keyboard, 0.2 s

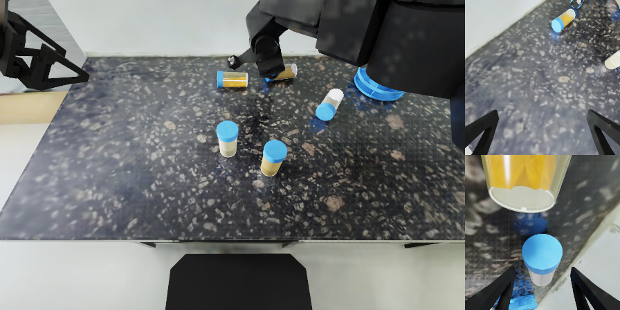R 115 402 536, 31 87 39, -20 -34 92, 61. L -304 247 340, 48 75 46, 70 -1 -71, 99. Base. Camera 458, 0 87 50, 100 0 0

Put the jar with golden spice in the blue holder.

R> f1
